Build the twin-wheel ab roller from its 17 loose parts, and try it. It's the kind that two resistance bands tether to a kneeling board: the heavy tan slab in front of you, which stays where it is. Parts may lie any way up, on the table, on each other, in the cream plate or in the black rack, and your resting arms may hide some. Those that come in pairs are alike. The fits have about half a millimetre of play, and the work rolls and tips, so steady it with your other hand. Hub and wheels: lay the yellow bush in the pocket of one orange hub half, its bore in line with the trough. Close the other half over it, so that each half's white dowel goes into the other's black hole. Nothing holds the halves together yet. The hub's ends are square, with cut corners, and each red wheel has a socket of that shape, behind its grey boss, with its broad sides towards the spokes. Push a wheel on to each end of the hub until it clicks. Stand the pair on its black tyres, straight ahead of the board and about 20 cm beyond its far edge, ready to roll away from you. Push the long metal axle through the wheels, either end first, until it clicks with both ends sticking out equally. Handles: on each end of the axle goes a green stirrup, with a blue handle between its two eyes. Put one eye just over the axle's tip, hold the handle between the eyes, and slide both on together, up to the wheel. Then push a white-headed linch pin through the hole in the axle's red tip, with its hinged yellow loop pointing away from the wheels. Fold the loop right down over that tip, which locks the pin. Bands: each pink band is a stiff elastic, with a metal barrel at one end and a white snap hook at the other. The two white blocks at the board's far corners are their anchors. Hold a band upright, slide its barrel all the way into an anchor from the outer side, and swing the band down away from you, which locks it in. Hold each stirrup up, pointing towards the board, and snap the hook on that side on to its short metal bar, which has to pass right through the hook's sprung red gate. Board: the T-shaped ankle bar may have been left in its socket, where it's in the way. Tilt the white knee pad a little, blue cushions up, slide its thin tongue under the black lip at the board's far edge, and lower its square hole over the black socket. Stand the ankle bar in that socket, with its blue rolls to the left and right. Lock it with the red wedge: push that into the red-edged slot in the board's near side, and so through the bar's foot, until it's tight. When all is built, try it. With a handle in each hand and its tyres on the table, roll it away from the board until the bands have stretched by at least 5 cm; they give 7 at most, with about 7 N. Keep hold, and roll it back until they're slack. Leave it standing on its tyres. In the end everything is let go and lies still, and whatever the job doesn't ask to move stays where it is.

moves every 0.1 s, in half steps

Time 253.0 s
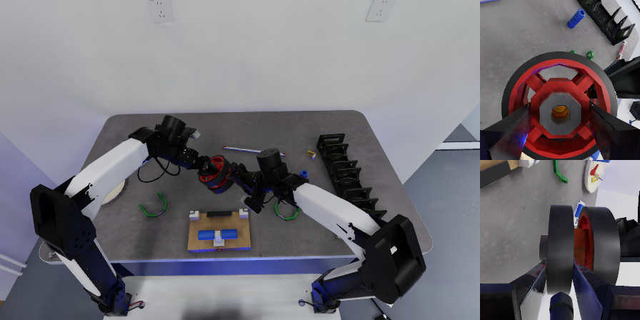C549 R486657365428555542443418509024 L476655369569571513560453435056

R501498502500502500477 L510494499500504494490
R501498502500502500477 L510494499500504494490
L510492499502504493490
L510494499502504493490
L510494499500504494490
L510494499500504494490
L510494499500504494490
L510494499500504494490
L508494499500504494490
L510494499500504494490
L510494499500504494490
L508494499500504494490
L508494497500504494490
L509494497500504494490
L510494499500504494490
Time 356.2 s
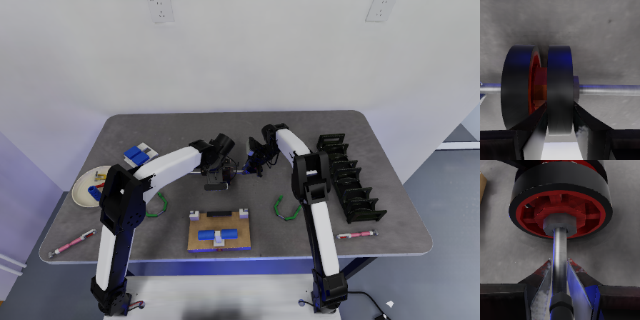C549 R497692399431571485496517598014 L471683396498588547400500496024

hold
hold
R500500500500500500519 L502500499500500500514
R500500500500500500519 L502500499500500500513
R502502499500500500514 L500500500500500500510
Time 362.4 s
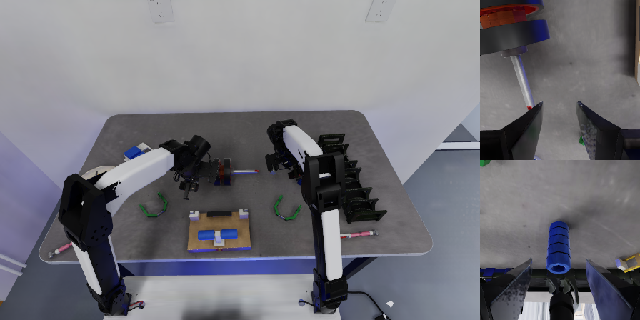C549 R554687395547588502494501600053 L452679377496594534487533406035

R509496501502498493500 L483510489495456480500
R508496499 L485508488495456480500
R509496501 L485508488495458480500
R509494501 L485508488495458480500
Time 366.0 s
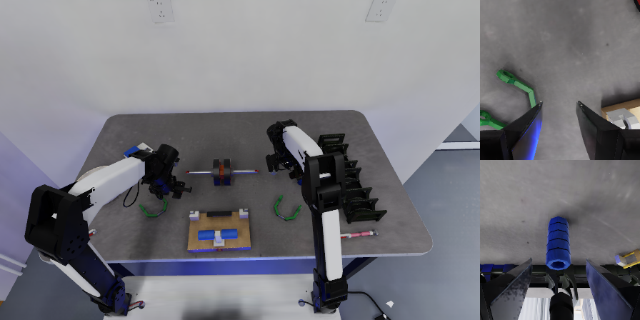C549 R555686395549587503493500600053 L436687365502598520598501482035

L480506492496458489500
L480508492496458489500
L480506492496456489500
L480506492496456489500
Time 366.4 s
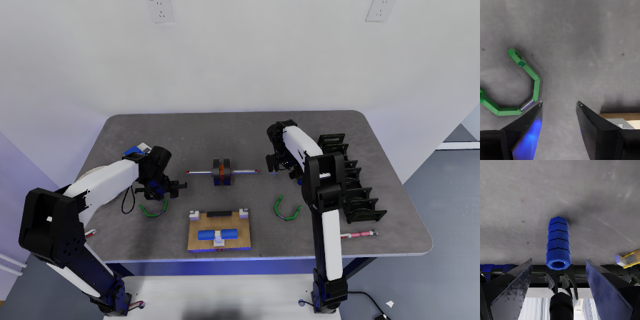C549 R555686395549587503493500600053 L433688364505598518599494509035

L482506491495458491500
L480508492495458491500
L480508490495458491500
L478506491495456491500
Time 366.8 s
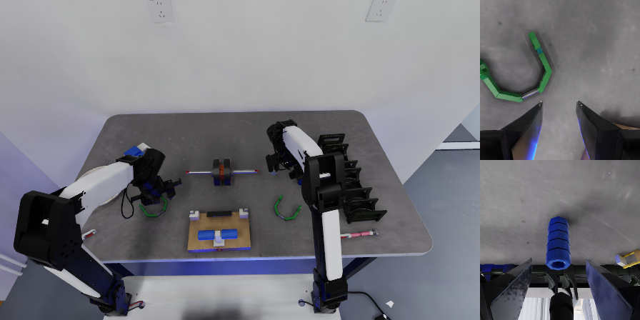C549 R555686395549587503493500600053 L430689362507599516592488536035

L480506490495456491500
L480506490495458491500
L480508490495458491500
L478508491495458491500
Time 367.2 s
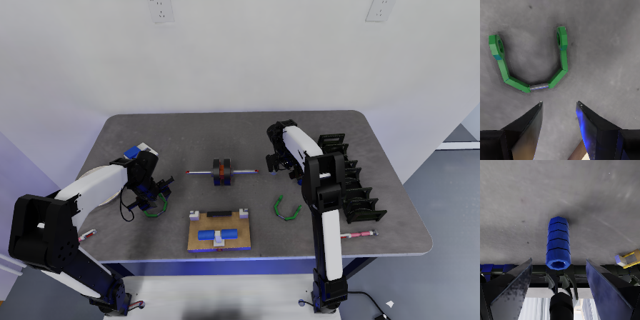C549 R555686395549587503493500600053 L427691361509599515578484560035

L478506491493458492500
L480506492493458492500
L480508490493458492500
L479508488493456492500
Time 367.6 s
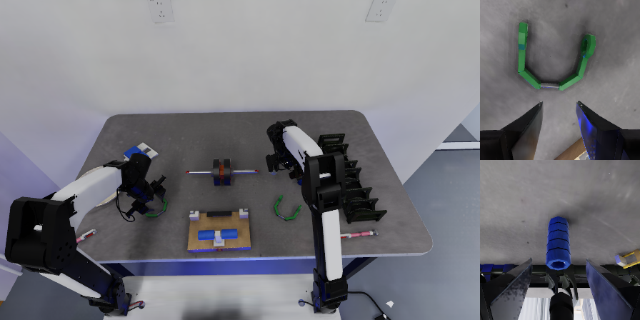C549 R555686395549587503493500600053 L423692360511598513558483580035

L477508489493456492500
L477506489493458492500
L477508489492458494500
L480508490492458494500
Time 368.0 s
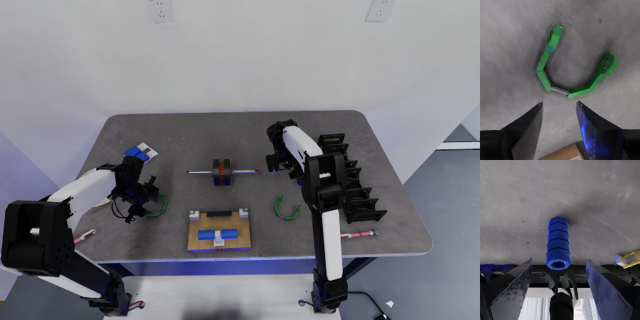C549 R555686395549587503493500600053 L420693358514598512533484593035

L482508489492460494500
L485504493494472496500
L487504492495476498500
L486506490495476498500
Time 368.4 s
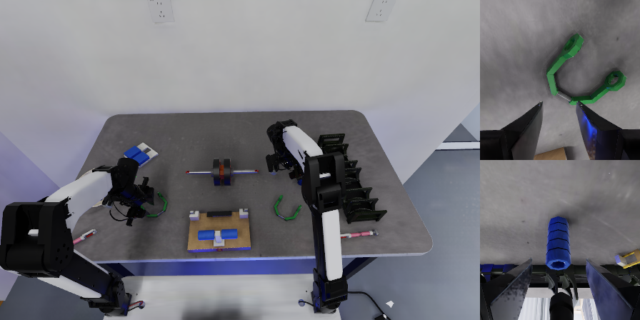C549 R555686395549587503493500600053 L417694358515598512515486598035

L484506491494474496500
L485504493495476498500
L487504492495478498500
L491504492496486499500
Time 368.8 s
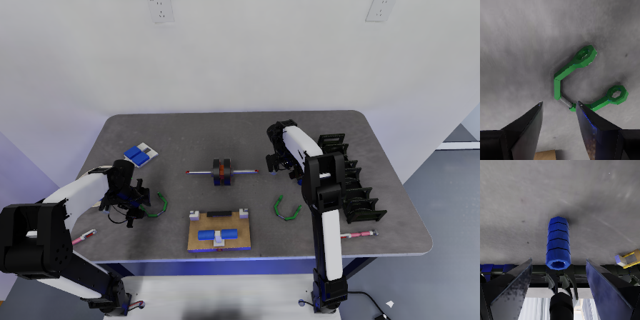C549 R555686395549587503493500600053 L415694357517598512498489599035

L494502496496494501500
L497502497
L497502497
L497502497
L497502497
L497502497
L497502497
L497502497
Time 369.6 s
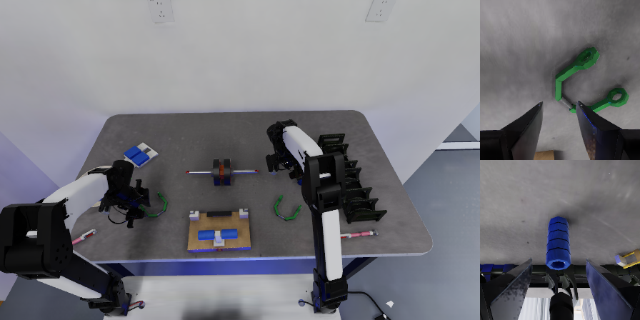C549 R555686395549587503493500600053 L415695357517598511496489599035

L497500497
hold
hold
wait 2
R502504499500492500500 L501510502
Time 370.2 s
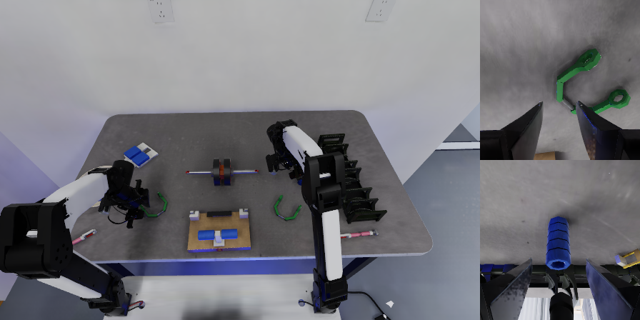C549 R555686395549587503493500600053 L414695356516598510497490599035

R502506499500484500500 L501520504500502500500
R504510501500472500500 L503532508
R505512502500464500500 L504538507502504499500
R506512506500462500500 L506534506
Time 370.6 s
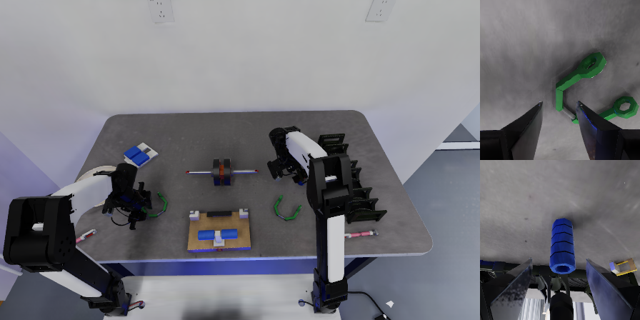C549 R556688394548587511475502597053 L415700357516598510498490599035

R505512509502460499500 L506530504
R505514509502464499500 L504522505
R505518509502470499500 L503514503
R503512508500482500500 L503508501
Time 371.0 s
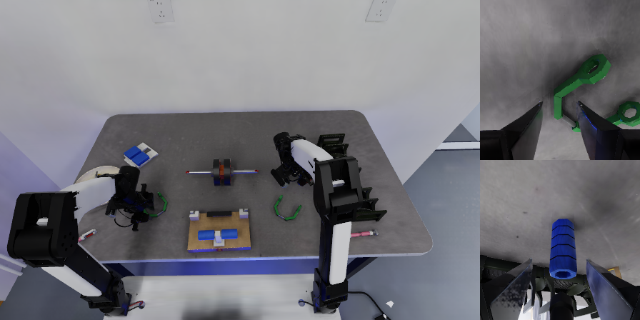C549 R558691394546586520456503590053 L416703358516598511499489599035

R501512508501492502500 L502506499
R503512508 L501504497
R504516507
R504518505
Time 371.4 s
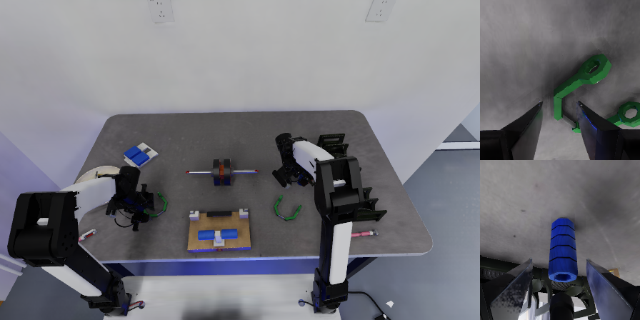C549 R559692394546586521455502589053 L416704358516598511499489599035

R499516504
R499516503
R501516504
R501514502
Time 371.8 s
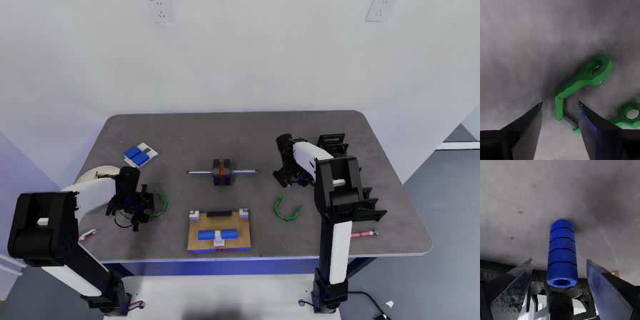C549 R559693395545586521455502589053 L416704358516598511499489599035

R498512501
R496508501498498501460 L500500500500500500465
R496508501498498501460 L500500500500500500465
R496508501499498503461 L500500500500500500480
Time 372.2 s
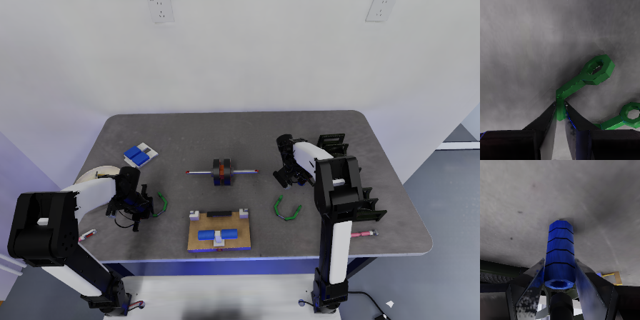C549 R560694395545586521454502589028 L416704358516598511499489599007

R496508501501498502472 L500500500500500500494
R496508501501498502473 L500500500500500500494
R497508499499500503473 L500500500500500500494
R498508501
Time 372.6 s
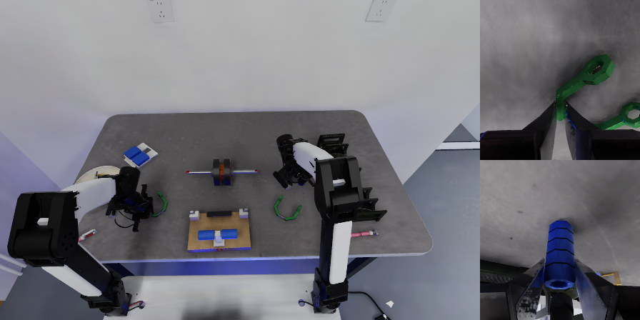C549 R559694395545587522454502589028 L416704358516598511499489599007

R496508499
R496508501
R496506501
R496508501
R496508501
R498506501
R497508499
R496508499
R498508501
R498508501
R496506499
R496506499
R496494499
R496482499
R490474501497502510490 L500484500
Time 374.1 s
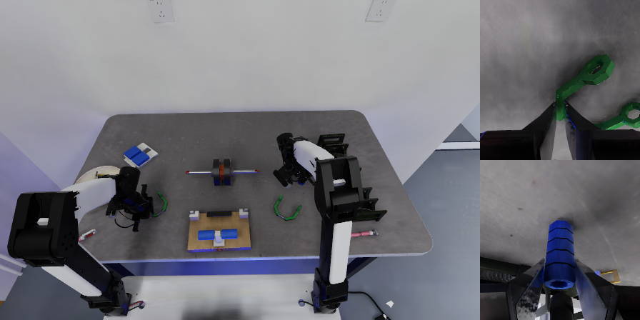C549 R559693395545587521454502589028 L416704358516598511499489599007

R484468503496504518490 L501470497
R478480503494506525490 L505446490503502501493
R477494501491506530490 L509432482505504502494
R477504500490506527490 L508438480
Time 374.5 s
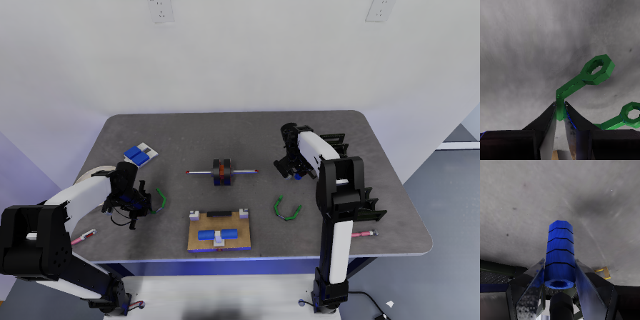C549 R556686397532593518456498590028 L417694356516598513501487599007

R477508500489506525490 L513442476503506503493
R475508500490506527490 L519438475506508504494
R475506502491506529490 L523430473506508504493
R483506500494506519490 L515454482503504503493
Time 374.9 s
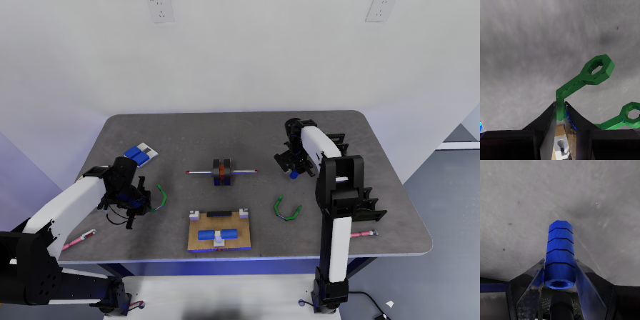C549 R553686398518598513459496591028 L421682352515597516506483598007

R481506500494506519490 L519458483504506505494
R477506501491506524490 L530448483508510506493
R475504502490506527490 L538434483512510504494
R481506500492504520490 L523456488508506504493
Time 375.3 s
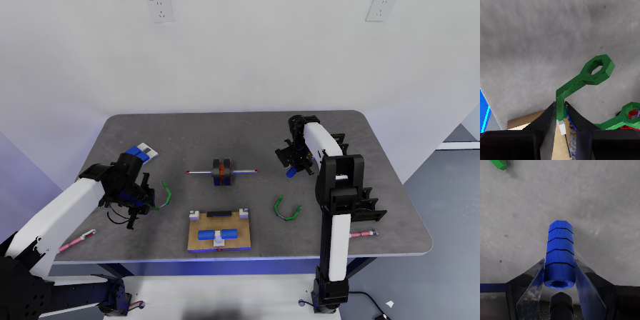C549 R550686399506599509463494593028 L428673349514597521514477596007

R478506499492504520490 L528462490506506506493
R477504501491506524490 L542456492509510508494
R475504502491508529490 L553446494513512506494
R480506498493506522490 L530464496510506503493
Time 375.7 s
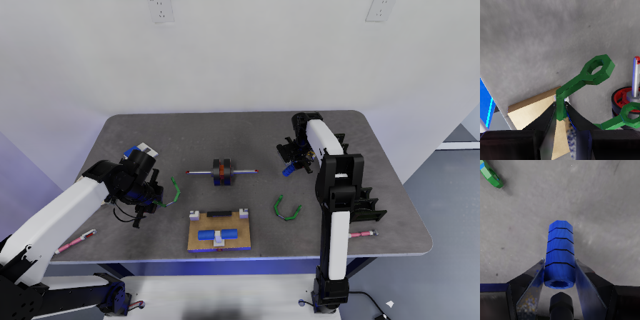C549 R547685400494600505466493594028 L436665347513596525522473594007

R478506499492504520490 L537472502510504503494
R475502502491506524490 L553472505511508507494
R473502503491508529490 L567466511515512506494
R479504501493506522490 L539478510510506505494
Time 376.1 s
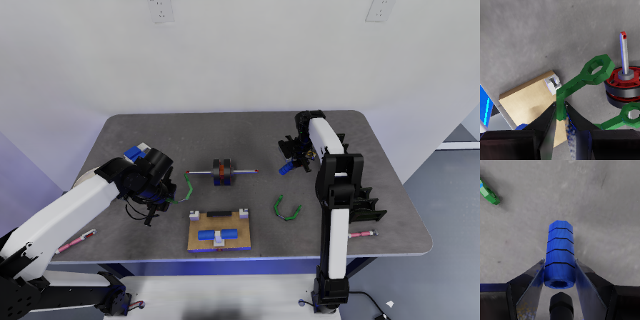C549 R544685401482598503470492595028 L447661348512595530530468590007

R477504500493504522490 L541488515510506505494
R473502501491506524490 L556492521512508504494
R473502503489506529490 L572490524514510504494
R481504500491506522490 L547490520511506502493
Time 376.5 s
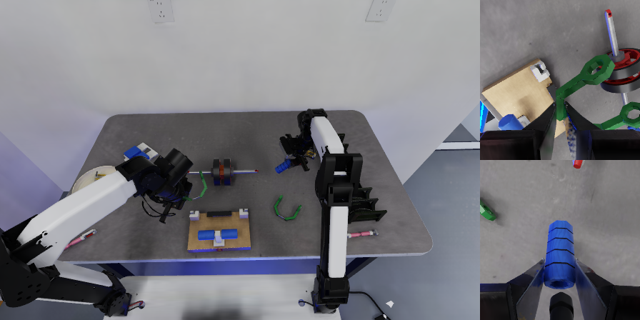C549 R541684402469595500474492596028 L458660350512593535537464585007

R478502499491504522490 L544498525511506502493
R475500502491506524490 L555504530512508504493
R471500502491506529490 L569506535514510504493
R478502499491506522490 L547500526511506501493
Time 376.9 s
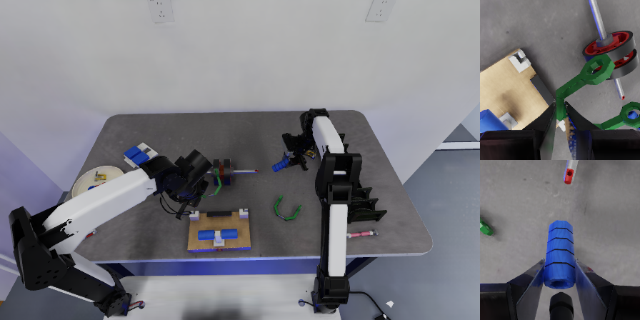C549 R539683403459591498477492597028 L467662354511592538543461581007

R477502501491506522490 L544504529511504501493
R475500502490506527490 L554510534511506502493
R473500503489506529490 L566518539512510504493
R479500501493504522490 L543510527510508503493
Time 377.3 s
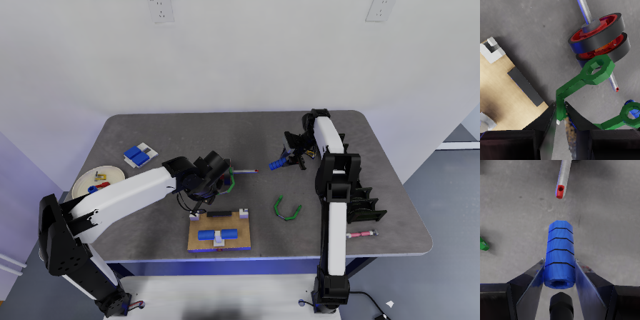C549 R536683404446584496481493598028 L478666359512590542548457577007

R477498500493504522490 L542510530510506503493
R473498503490506527490 L553516537510506503493
R473498503489508529490 L562526540511510502493
R481500500491506522490 L541516528510506503493
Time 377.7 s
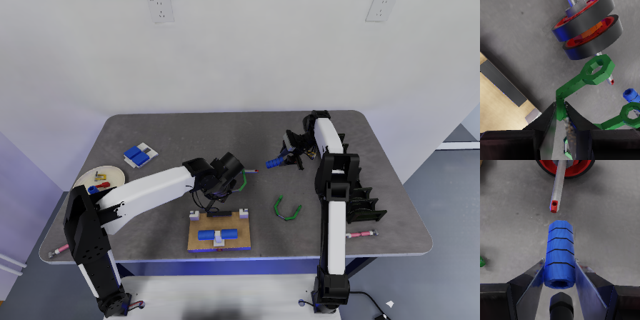C549 R532682405436577494484494599028 L488670364512588545552455573007

R480498503491506522490 L543512532510506503493
R476496504490506527490 L551518537510506503493
R473498503490506531490 L559530541510508503493
R480498503491506522490 L539520529507506502493
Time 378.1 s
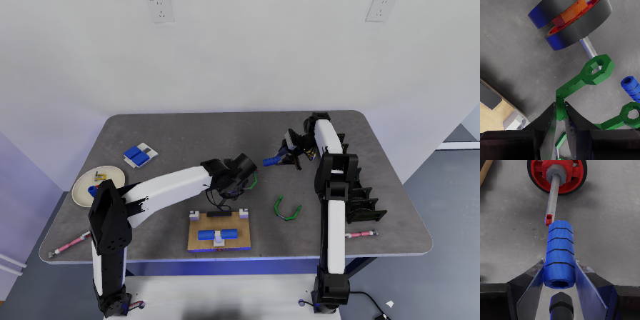C549 R530682406427568494488496599028 L497675369513587548556453569007

R480496503491506522490 L540518531509506501493
R478494503490506527490 L549524538510508503493
R476496504489506529490 L559534541510508505493
R482498504491504522490 L539524529508506504493
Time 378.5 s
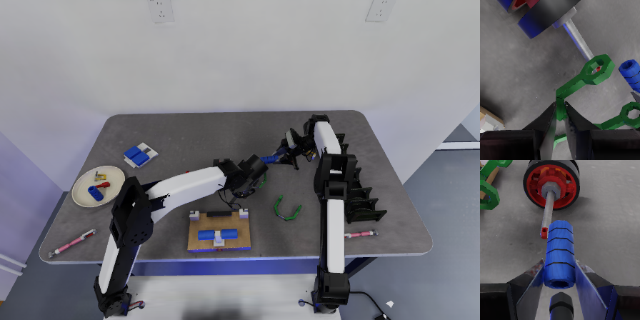C549 R527681407419558494491498600028 L506681375514585551559452565007

R484496503493504517490 L538522529507506502493
R485496501493504517490 L547526539509506501493
R485498501493504517490 L555538543510506503493
R488500502494504515490 L535528528506504504493
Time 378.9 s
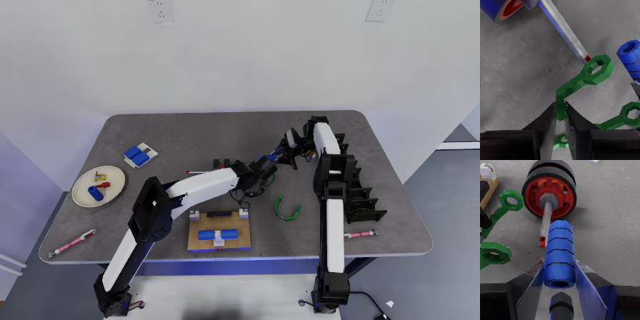C549 R525680407415552494492499600028 L514686380515583553561450561007

R492502503495502510490 L534526531508504504493
R494502502496502508490 L540528537508506504493
R496502499496502506490 L540538535506506504493
R496502499496502506490 L531534528504504505493
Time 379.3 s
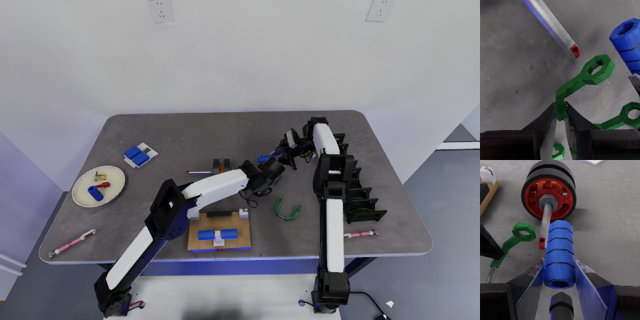C549 R525681407414551493493500600028 L521692385516582555563449558007

L520528523504504505493
R496498501 L511526520505502502494
R496498501 L508524518
R496500499 L506520519505502502494
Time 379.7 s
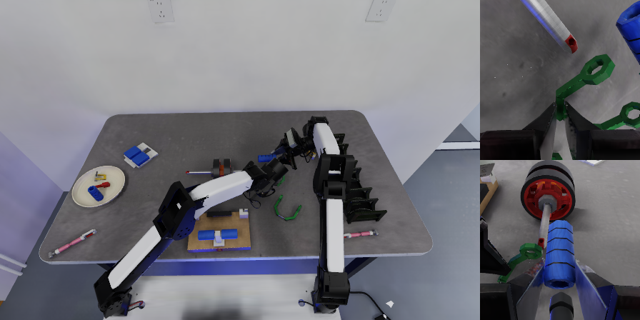C549 R525680407414551494493500600028 L525697388517581556565448556007

R496502499496502506490 L504518518
R496502499498502505490 L503512516
R496500499 L496512514
R496498501 L491514510
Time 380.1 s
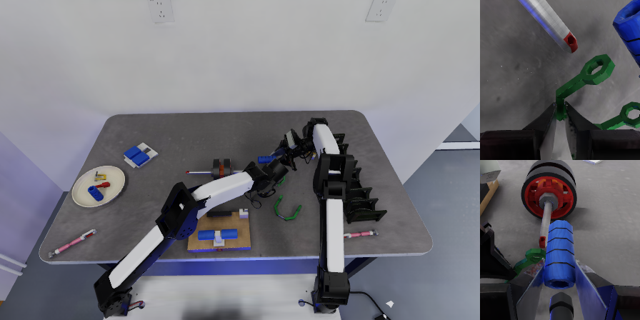C549 R525682407414550493493501600028 L525700389517581556566449555007

R496494501 L486516509
R496494501 L491504510
R496494501 L499492509
R496494501 L501490508
